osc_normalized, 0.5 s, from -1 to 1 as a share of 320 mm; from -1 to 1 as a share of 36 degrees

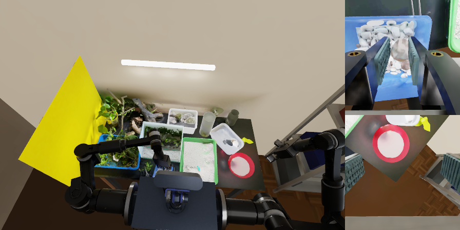R 305 -496 425, 30 0 -95, 62 -76 20, 84. L 275 73 98, -3 -13 -99, -18 -97 13, 22. Camera -118 14 1315, 57 3 -82, 7 -100 1

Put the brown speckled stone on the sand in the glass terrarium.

[0.000, 0.000, 0.000, 0.000, 0.000, 0.000, -1.00, 0.065, 0.055, 0.335, -0.005, -0.012, 0.012, 0.61]
